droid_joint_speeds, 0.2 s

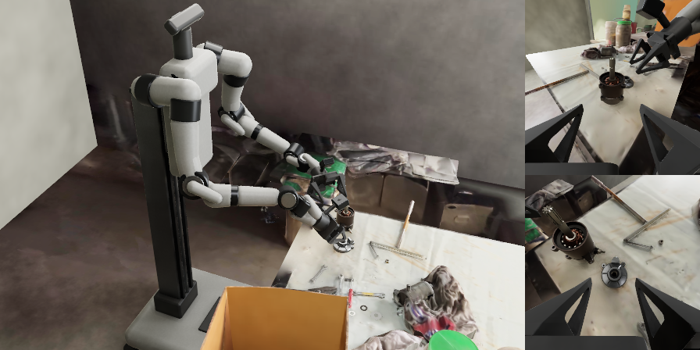R joints -8 18 -26 -92 -3 37 -31, 574 -30 73, 44 54 -72, 77 -64 -1, 68. L joints 19 27 -2 -97 10 -10 -41, 509 144 76, 69 -69 -23, -70 -71 0, 89. Torso joints 720. Base. Camera 901 -1438 1274, -32 76 -56, 92 39 0

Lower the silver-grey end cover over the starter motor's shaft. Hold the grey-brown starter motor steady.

[-0.05, -0.16, 0.00, 0.26, -0.09, -0.15, 0.00, 0.41, -0.15, -0.21, -0.03, 0.38, -0.07, -0.28, -0.05, 0.01, 0.000, 0.000, 0.000, 0.00]
